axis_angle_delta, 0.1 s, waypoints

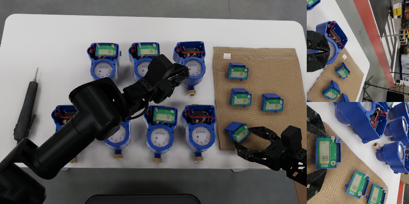R 341 -328 33, 54 53 -65, 62 -78 -12, 71. L 521 -122 164, 60 -65 -47, -74 -68 0, 0. Camera 152 0 943, 32 -3 -95, 1 -100 3

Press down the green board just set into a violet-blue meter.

right position: 1.1 0.4 7.5; rotation: -0.48 -0.41 -0.78 0.3; gripper: 5.9
left position: 2.9 -3.1 -4.0; rotation: 0.51 0.17 0.84 0.5
